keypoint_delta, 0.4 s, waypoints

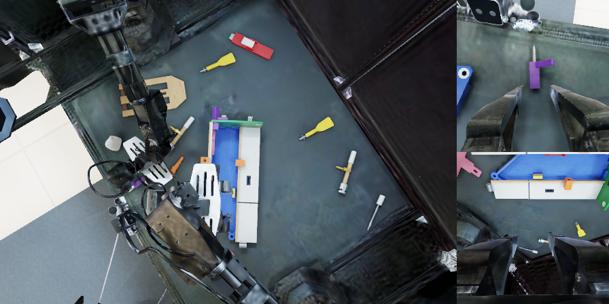R -4 596 -51, 37 93 -3, 5 1 100, 39. L -248 819 8, -43 81 -40, -68 0 74, 29. Camera 863, 0 100 9, 100 0 0

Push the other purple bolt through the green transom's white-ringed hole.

R500500500499500496500500505 L491532491498499503504500496
